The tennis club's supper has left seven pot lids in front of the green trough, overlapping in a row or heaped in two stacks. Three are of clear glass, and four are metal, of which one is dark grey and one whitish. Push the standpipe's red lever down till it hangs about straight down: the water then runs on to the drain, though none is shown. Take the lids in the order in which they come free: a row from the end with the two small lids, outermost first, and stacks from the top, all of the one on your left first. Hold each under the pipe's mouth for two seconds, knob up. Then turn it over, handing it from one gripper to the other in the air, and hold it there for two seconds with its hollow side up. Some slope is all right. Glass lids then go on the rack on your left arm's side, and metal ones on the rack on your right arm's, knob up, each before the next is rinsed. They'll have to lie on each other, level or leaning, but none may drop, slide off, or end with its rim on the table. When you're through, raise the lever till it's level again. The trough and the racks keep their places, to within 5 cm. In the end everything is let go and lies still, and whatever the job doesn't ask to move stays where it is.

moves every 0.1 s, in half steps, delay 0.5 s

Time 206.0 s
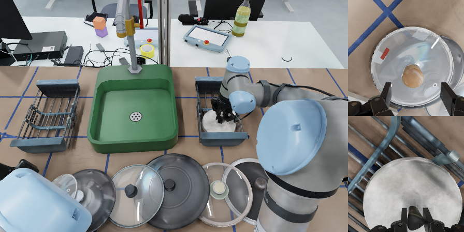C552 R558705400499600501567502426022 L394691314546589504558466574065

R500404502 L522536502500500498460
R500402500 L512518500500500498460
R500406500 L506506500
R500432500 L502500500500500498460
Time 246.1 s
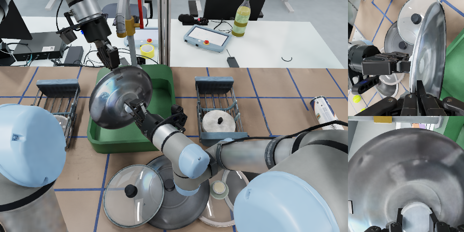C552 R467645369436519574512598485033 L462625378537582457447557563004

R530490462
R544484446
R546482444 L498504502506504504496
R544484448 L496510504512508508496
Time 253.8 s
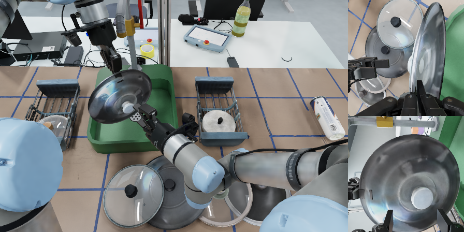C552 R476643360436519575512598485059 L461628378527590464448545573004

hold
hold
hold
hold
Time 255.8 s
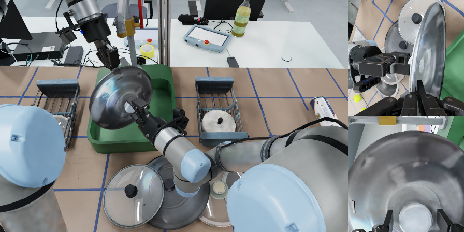C552 R469645369436514576508599489052 L462625377537582457447557562004

L500498500500500500540
L500498500500500500540
L500498500500500500540
L488484504500500500531
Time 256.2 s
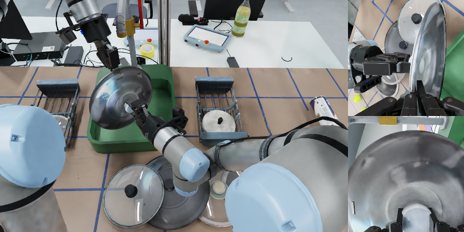C552 R468645370436513576508599489033 L462625377537582457447557562004

L478472508500500500517
R514502508496500496490 L448444510502504500518
R528508516490500492490 L422424511504508500517
R564522535478500480490 L438474478516526498515
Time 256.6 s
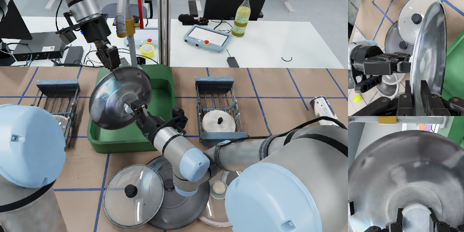C552 R468646370435514575509599489033 L462625377537582457447557562022

R596532549466500470490 L460534444528542496515
R625544565456500462490 L487598408538560494500
R645552573448500456490 L507640384546570492500
R657558577444500454490 L519666370548578492500
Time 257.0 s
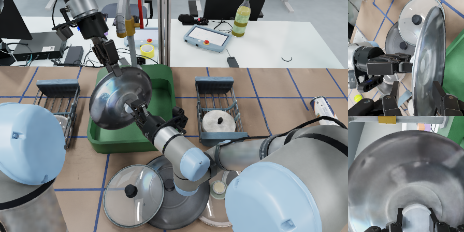C552 R468646370435514575509599489033 L459621378537582457447557563046

R663558577442500452490 L525680364550580492500
R667558579442500452490 L527686360552582492500
R669556579442498450490 L529690358552582492500
R675558583440498448490 L529690358552582492500
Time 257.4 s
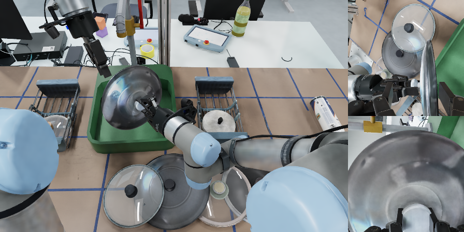C552 R478649376438530572520595477033 L453622373532586460458551575061

R679558585438498448490 L531690358552582492500
R685560587436498445490 L531690358552582492500
R689560590434498443490 L531690358552584492500
R691564590432498443490 L529682364550580492500
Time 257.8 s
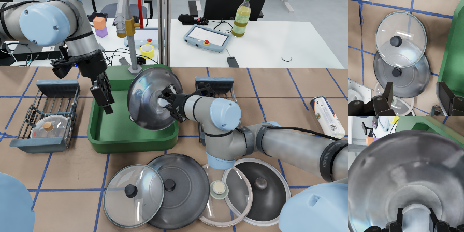C552 R497657386447558562538581456033 L456643357523592470488534593061

R693564590432498441490 L527674370548578492500
R687566585434498443490 L523644392540564494500
R679566583438498446490 L519616412532552494500
R641578565450498458490 L512576440522534496500
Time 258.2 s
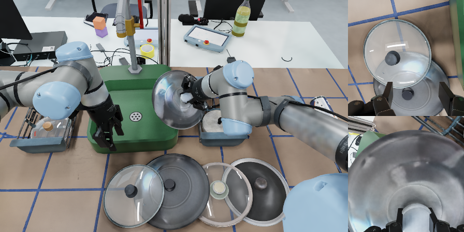C552 R518665397463582544554557439033 L460665341518597483522512597061

R606590547462498468490 L508546464514520498500
R566588529476498480490 L504524480508510500500
R538582516486500488490 L502512490504504500500
R520566508494500494490 L500506496
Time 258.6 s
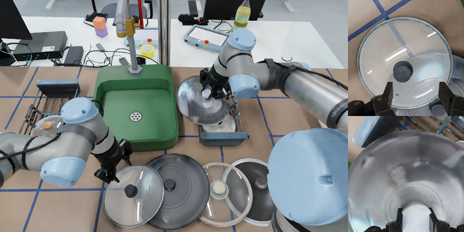C552 R541673409484597518564524427033 L464686325518598497551493586061

R510550504 L500504498
R504534502
R502522498
R502512498
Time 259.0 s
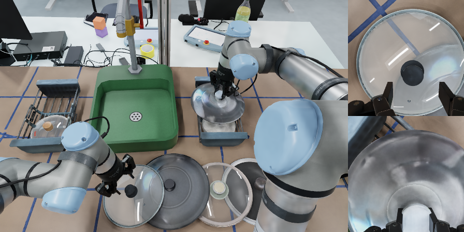C552 R555682415499600501567502426033 L465693320520598502560486579061

R500508498
R500504498
R500504498
hold
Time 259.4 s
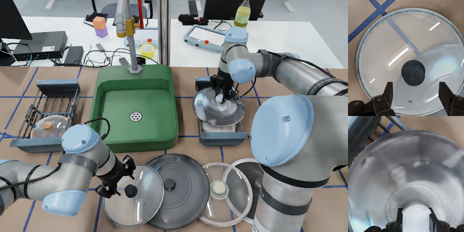C552 R557689416501600499567499426033 L465694319519598503561486578061

hold
hold
hold
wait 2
R500498500500500500527 L502514502
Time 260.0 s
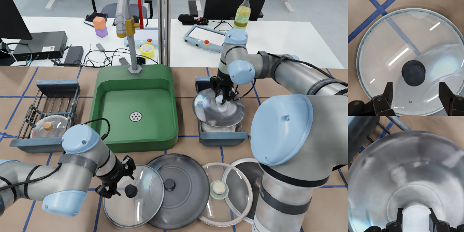C552 R557690416501600499567499426033 L465694319519598503560486578061

R500498500500500500527 L506528504498502498500
R500498500500500500527 L510552506
R500498500500500500527 L516574504498502496500
R500484500500500500520 L516578504
R500468502500500500506 L516576502
R500434502 L512556500498500498460
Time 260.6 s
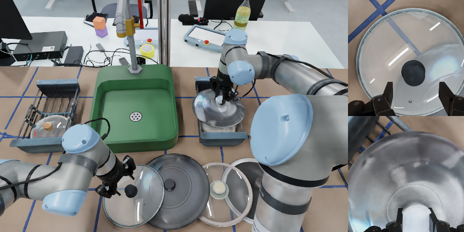C552 R557690416501600499567499426033 L465694320519598503560486578061

R500404502 L508536498498500498460
R500400502 L504518498500500498460
R500404500 L502506498
R500430500 L502502498500500500460
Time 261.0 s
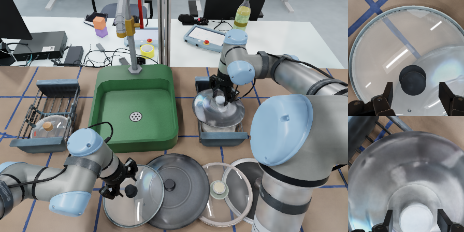C552 R557690416501600499567499426060 L466701321521598502561486578061

R500454500 L500500498500500500466
R500472500 L500500498500500500467
R500484500 L500500498500500500467
R500492500 L500500498500500500467
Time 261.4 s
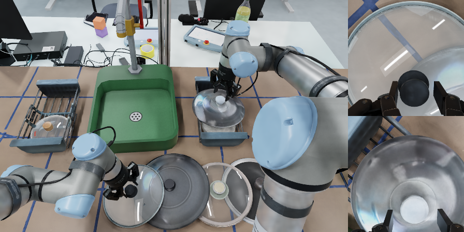C552 R557681416501600499567498426059 L467706321521598501561486578041

hold
hold
hold
R500504502
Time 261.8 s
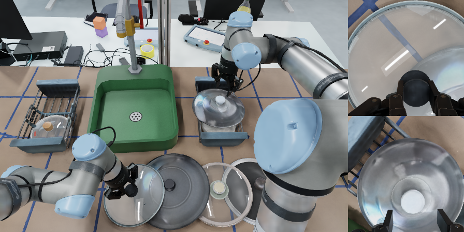C552 R557675416501600499567498426059 L468706321522598501561485578033

R500504502
R500504500
R500504500
R500504498
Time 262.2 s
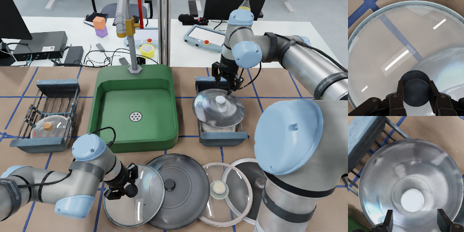C552 R557673416501600499567499426059 L468706320522598501561485578033

R500504498
hold
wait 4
L500482500
L500466500
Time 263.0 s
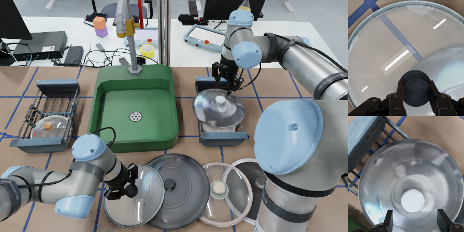C552 R557674416501600499567499426059 L468706320522598502561485578033

L496424516
L492390530
L479374574502500498490
L469368612504500496490
L461376648506500496490
L455384672506500494490
L455398688508500494490
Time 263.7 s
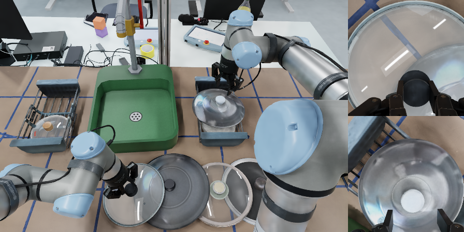C552 R557674416501600499567499426059 L467703321521598501561486578033

L454410700508500494490
L458422708508500494490
L462432712506500496490
L466442716506500496490
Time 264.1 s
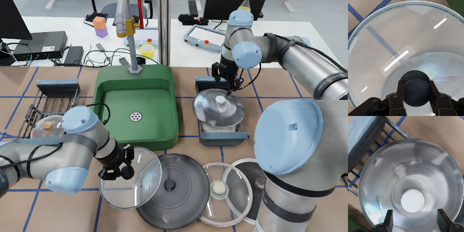C552 R557674416501600499567499426059 L464688333522597503560484578033

L468448720506500496490
L470454722506500494490
L472460722508500494490
L474464714506500494490
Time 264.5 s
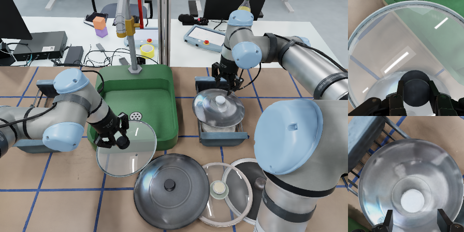C552 R557674416501600499567499426059 L459676356525597506560480577033

L476468704506500494490
L483476668506500496490
L485480634
L491488588
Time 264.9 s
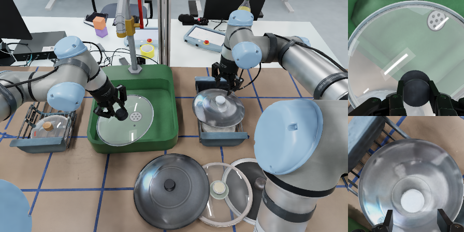C552 R557674416501600499567499426059 L455670382526596508560477577033

L494492554
L498496528
L498498514
L500498506
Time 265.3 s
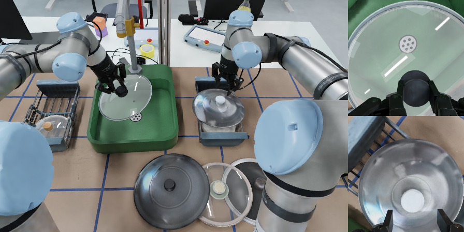C552 R557674416501600499567499426059 L453666406528595511559474576033

hold
hold
hold
hold
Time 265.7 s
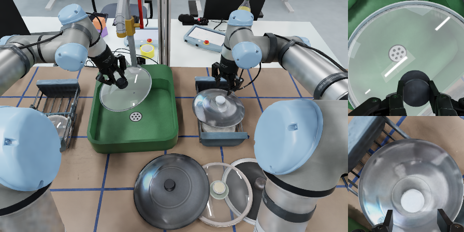C552 R557674416501600499567499426059 L452665415529595512559473576033

hold
hold
hold
hold
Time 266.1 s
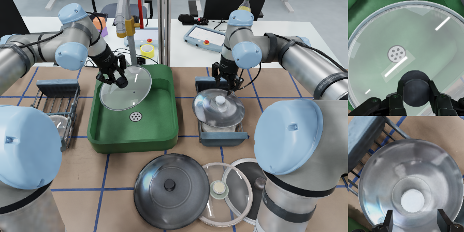C552 R557674416501600499567499426059 L452665415529595512559472576033

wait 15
L512496488508498496490
L526492476516496490490
R492486496496508500500 L556480448534492480490
R482470490494514500500 L583472427548488472490
R458434476486534500500 L603464407560486466490
R438402462478550498500 L613458395568484463490
R414370447472568498500 L615456391570484463490
R398348437466580496500 L615456389570484463490
R387334427462588496487 L611456389568484463490
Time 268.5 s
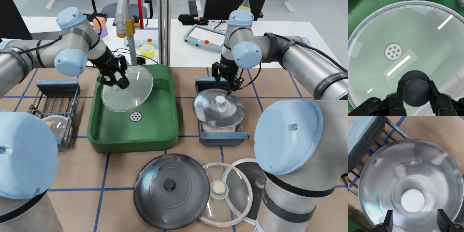C552 R557673416501600499566499425059 L455664413532593519556465575033

R379328423460594496487 L609456391566484465490
R371328417458596496487 L607456393564484465490
R365330413458598496490 L605456395562486464490
R355340409458598496500 L603456395562486464490
